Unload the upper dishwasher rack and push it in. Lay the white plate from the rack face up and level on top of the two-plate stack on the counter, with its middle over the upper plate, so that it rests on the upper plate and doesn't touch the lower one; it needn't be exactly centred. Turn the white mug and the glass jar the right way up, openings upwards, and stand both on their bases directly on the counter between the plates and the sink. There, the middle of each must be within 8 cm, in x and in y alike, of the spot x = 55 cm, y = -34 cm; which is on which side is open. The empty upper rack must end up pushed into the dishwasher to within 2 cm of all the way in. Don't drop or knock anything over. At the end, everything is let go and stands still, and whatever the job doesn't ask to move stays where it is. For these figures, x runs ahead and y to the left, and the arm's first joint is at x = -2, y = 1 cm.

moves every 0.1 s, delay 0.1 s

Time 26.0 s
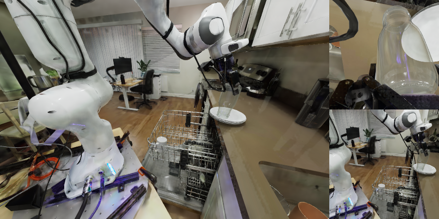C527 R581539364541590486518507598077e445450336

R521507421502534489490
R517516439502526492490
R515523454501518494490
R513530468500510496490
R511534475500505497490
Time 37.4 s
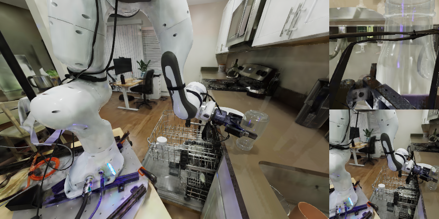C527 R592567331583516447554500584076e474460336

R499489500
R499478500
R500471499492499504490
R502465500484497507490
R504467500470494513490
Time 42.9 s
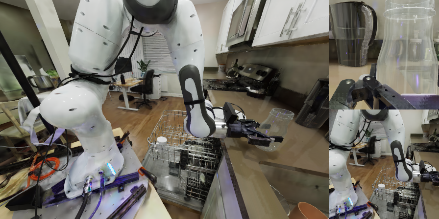C527 R608564327593485466466500406076e487470342

R502506500
R502507500e505507509
R503508500e505507510
R503507501
R503508500
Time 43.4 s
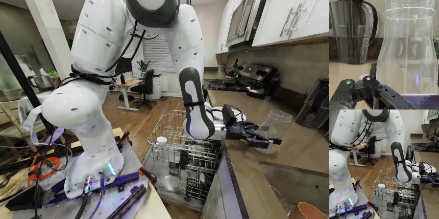C527 R608566327593485467467500406076e488471344

R503509499
R502508497
R502508497
R502509498
R502509498
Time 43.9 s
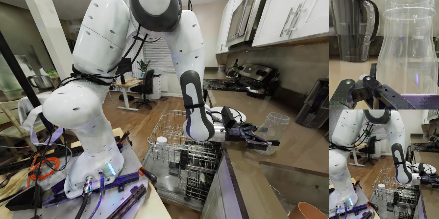C527 R609569327593484468467500405076e489473345

R501512498
R501515498
R500516498e507510510
R500500500500500500490
hold
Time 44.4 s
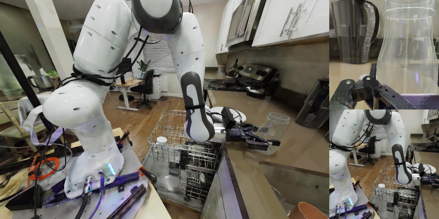C527 R609569328593483468468500405076e490474346

hold
R500501498
R500501497
R499502497e501499494
R499502498501501501514
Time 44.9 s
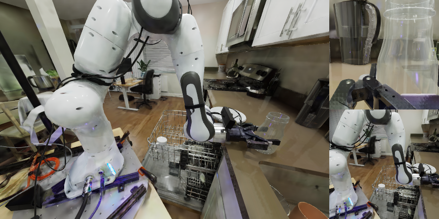C527 R609568328593482469469500405076e490474347

R499502498501501501508e500500500
R500502498501501501508e500500500
R499502498
R499502498
R499502498
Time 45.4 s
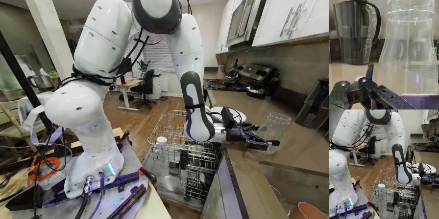C527 R609568328593482469469500405083e490474347

R499502498
R499502498
R499502498
R499502498
R499502498
R487500502501502504500
R474498508502502506500
R462495513503502509500
R454492518503502510500
R448489520503503511500
R444487520503504511500
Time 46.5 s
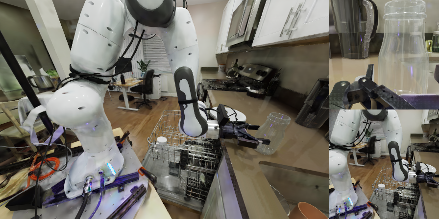C527 R602569331593489466466502406083e484469348

R433484524506510510500
R423481528509515509500
R415480534511519508494
R412479537512520507494
R415485537513522507493
